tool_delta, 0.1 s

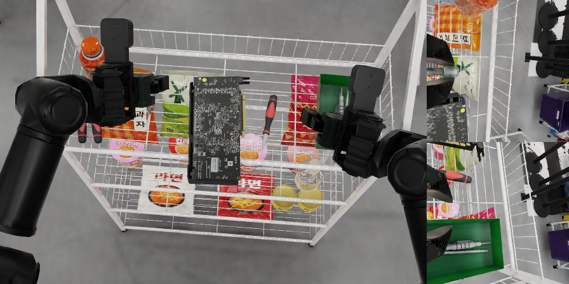R 220 1001 433, -8 80 59, 98 17 -11, 36. L -121 985 504, 20 81 55, 98 -17 -10, 14. Camera 1090, 0 94 35, 100 0 0

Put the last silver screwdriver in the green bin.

R494476493505501503501 L501518493494500496486
